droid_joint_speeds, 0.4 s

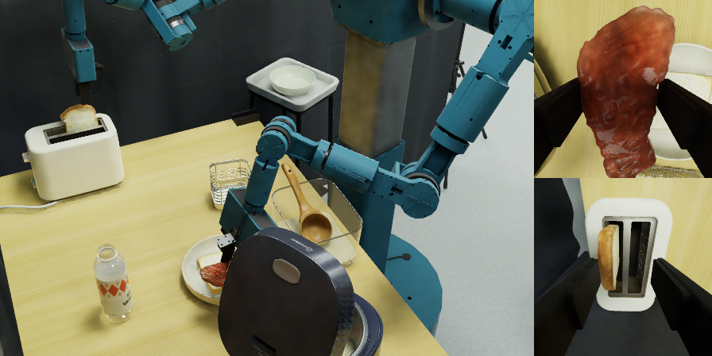R joints 154 -76 60 67 38 -116 37, 574 -457 255, 8 3 -100, 23 97 5, 43. L joints -121 -95 144 -84 -9 93 -44, 573 161 129, 30 -5 -95, -19 -98 -1, 58. Torso joints 313. Base. Head -3 53. Camera 1153 979 1170, -49 -60 -62, -77 63 0

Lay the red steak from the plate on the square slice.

[0.04, 0.02, -0.02, -0.12, -0.07, 0.00, -0.08, 0.47, 0.00, 0.00, 0.00, 0.00, 0.00, 0.00, 0.00, 0.76, 0.000, 0.000, 0.000, 0.000, 0.00, 0.00]
